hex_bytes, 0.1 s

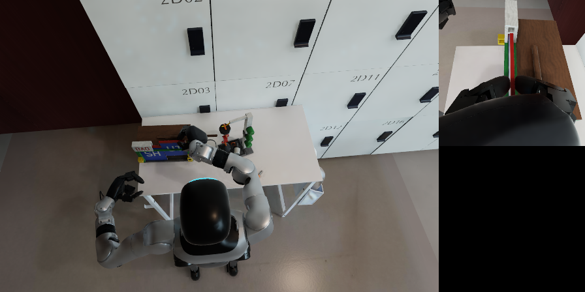R -177 915 491, -76 65 4, -1 -7 100, 4, tips -13 80 123, -13 93 121, -50 44 58. L -315 946 317, 99 14 4, -4 -2 100, 28, tips 9 65 123, 11 101 130, 46 41 54. Camera 1085, -2 89 46, 100 2 0

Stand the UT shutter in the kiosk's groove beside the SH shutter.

7D47FF825800800800FFF800800800800800800800800800800800800800800800A45800800800800800800800800800
